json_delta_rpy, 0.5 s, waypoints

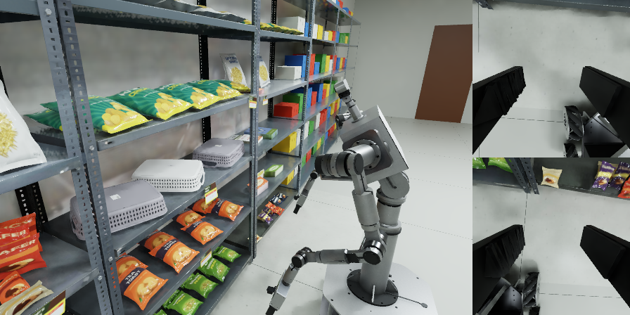R 525 -426 -424, 32 -3 -95, 0 -100 3, 72. L 453 432 -441, 32 -1 -95, -2 -100 0, 72. Base. Head 0 29. Camera 223 1379 615, 37 -86 -34, -92 -39 0

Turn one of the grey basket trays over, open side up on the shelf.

{"left": {"position": {"x": 0.0, "y": 0.1, "z": 0.0}}, "base": {"forward": 8.3, "left": -23.8, "turn_left": 0.2}}
